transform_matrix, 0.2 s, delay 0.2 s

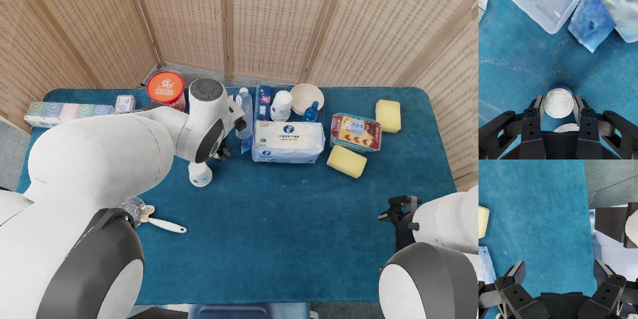R 325 -253 317, -1 2 -100, -100 2 1, 85. L 585 125 44, 0 0 -100, -69 -72 0, 36. Camera 249 16 858, 36 4 -93, 13 -99 1
right matrix: -0.025 -1.000 -0.011 0.325 -1.000 0.025 0.016 -0.253 -0.015 0.012 -1.000 0.317; gripper: 0.085
left matrix: 0.725 -0.689 0.002 0.585 -0.689 -0.725 0.002 0.125 -0.001 -0.003 -1.000 0.044; gripper: 0.036

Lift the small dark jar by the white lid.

left matrix: 0.718 -0.696 0.003 0.582 -0.696 -0.718 -0.014 0.125 0.012 0.008 -1.000 0.058; gripper: 0.000
